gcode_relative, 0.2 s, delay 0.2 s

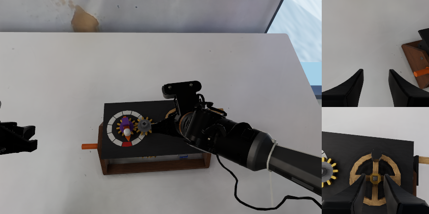R 283 -65 155, 52 7 -85, 14 -99 1, 27. L 241 311 197, 64 -15 -75, -22 -98 0, 39. Camera 2 4 683, 52 -3 -85, -2 -100 2

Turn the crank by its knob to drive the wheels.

T1 G91 G1 X-3.6 Y-1.2 Z14.0 A0.0 B0.0 C0.0 S27.9
T2 G91 G1 X0.0 Y0.0 Z0.0 A0.0 B0.0 C0.0 S40.5
